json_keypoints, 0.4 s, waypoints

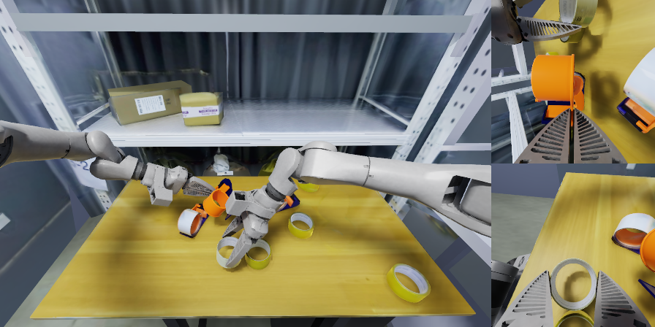R 395 83 85, -14 52 -84, 98 20 -4, 86. L 589 154 138, 23 -80 -55, 3 57 -82, 4. Base. Camera 51 28 648, 82 0 -58, 1 -100 0
{"right": {"points": [411.2, 20.1, 185.9, 343.1, 72.4, 86.9, 446.6, 93.0, 82.9]}, "left": {"points": [560.5, 250.5, 203.9, 589.0, 161.3, 128.0, 588.2, 147.7, 147.3]}, "base": [0.0, 0.0, 0.000]}

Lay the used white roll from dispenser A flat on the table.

{"right": {"points": [406.1, 37.3, 169.4, 354.3, 76.6, 61.0, 431.4, 96.8, 60.7]}, "left": {"points": [559.7, 250.1, 204.1, 588.9, 160.2, 129.5, 588.3, 148.7, 145.8]}, "base": [-0.1, 0.0, 0.000]}
